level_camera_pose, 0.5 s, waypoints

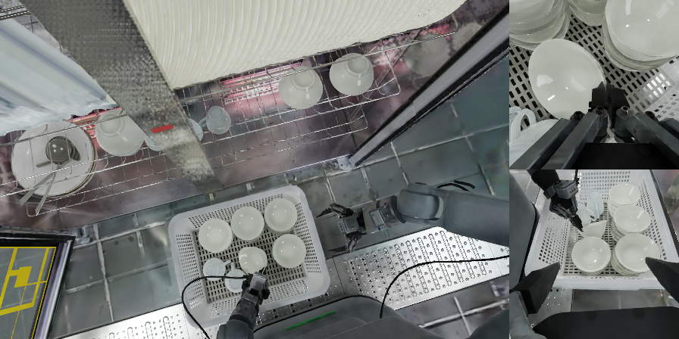R 204 1046 40, -67 70 -22, -31 0 95, 101. L 34 1232 -73, 30 76 58, 93 -9 -36, 3. Camera 1318, 0 98 22, 100 0 0
R551762260433570478469500595101 L509808232530576558593491464003

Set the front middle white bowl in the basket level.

L508810230521586547582511444000
